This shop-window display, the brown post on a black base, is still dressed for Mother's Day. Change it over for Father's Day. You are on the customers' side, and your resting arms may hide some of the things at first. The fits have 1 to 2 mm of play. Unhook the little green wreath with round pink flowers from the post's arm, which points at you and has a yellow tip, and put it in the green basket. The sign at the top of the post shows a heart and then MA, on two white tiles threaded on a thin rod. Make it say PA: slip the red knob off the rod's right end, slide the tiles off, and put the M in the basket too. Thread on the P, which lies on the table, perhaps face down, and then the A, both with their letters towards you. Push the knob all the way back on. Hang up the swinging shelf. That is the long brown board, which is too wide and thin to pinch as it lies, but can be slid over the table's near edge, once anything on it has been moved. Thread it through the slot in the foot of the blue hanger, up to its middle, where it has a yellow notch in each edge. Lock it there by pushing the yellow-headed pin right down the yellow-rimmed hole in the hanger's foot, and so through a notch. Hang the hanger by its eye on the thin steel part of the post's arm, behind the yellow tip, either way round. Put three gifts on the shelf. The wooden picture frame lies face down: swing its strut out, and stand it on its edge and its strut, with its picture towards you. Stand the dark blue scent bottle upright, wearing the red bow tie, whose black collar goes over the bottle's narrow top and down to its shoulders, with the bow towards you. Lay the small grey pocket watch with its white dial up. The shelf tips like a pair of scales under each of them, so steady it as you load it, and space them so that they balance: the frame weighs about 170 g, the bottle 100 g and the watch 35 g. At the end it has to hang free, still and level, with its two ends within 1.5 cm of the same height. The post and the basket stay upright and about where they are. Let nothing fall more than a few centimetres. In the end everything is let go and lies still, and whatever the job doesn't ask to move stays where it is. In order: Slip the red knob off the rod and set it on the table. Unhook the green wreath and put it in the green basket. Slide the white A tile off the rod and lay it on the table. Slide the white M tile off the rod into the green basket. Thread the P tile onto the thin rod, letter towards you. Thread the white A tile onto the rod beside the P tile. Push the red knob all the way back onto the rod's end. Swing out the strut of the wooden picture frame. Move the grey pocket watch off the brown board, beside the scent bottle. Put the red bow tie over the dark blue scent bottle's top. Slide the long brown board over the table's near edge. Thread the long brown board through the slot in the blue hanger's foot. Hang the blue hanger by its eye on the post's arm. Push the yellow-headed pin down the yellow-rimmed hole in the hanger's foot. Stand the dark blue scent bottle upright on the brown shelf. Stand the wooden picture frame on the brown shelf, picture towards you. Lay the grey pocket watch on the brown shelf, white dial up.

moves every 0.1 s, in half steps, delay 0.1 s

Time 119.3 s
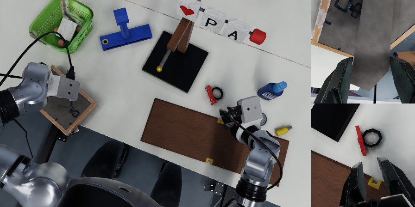C578 R547699288463566565593523530021e548675219 L425693296470595502488498401044e413631266

R491502499 L494492490504500511490
R493502498 L489496489
R491502499 L489500487
R494502500 L489502487500500500490
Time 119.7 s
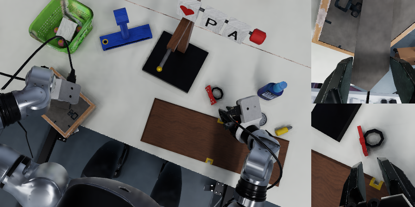C578 R546699288462565565592524530021e548675219 L425693294466594503488498401044e413631266

R496502500 L490500491
L492500497
L496500501
L496500501
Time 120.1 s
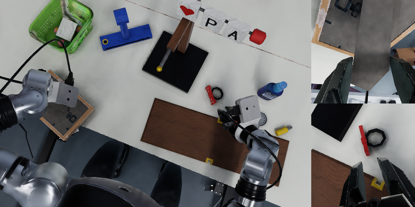C578 R546699288461565565592525530021e548675219 L424693293467594502488498401044e412632264

L496500501
L496500501
L496500501
hold
hold
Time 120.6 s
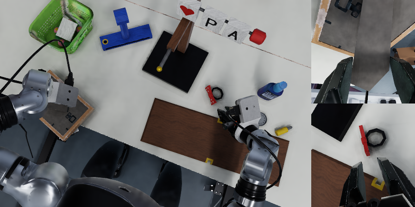C578 R546699288461565565592525530021e548675219 L424693293466594502487498401044e412632264

hold
hold
R493510509
R488518518
R487522522
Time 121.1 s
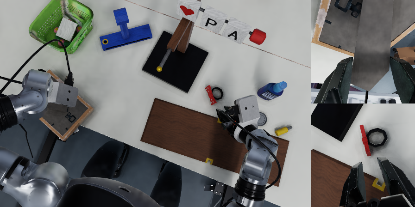C578 R544700289460565565592526531021e547675219 L424693293466594502488498401044e412632264

R495520519500504496500
R498518516
R499514513
R499512513
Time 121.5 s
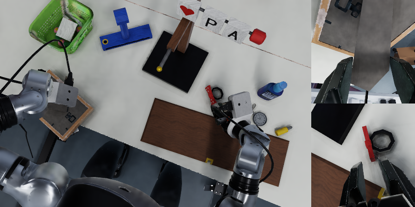C578 R542704292460565565592526530021e545677222 L424693293466594502488498401044e412632264

R499512513
R501508508
R503506507501502497494
R501506508501500497494
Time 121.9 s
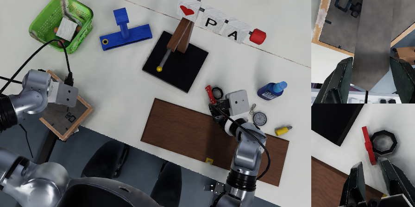C578 R541705293461565565592526529019e544678223 L424693293466594502488498401044e412632264

R502506506501500497490
R504502505500500496491
R503500503500500496493
R503500503499500496495
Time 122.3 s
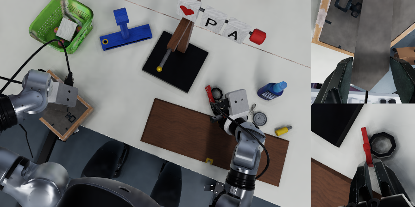C578 R541706294461564566592526529007e544678223 L424693293466594502488498401044e412632264

R503500503499500498495
R503500503499502498495
R504500500501502497504
hold
